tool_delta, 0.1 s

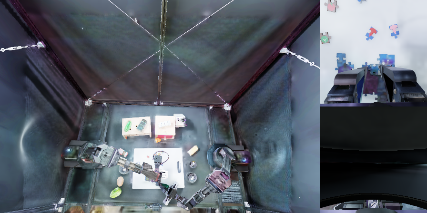R 43 1232 16, -77 34 54, -57 1 -82, 0. L 14 1226 86, 1 99 15, 99 0 -11, 19. Camera 1252, 3 90 44, 100 -4 0

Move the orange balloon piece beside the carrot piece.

R504498500501501500500 L516504483498499484501
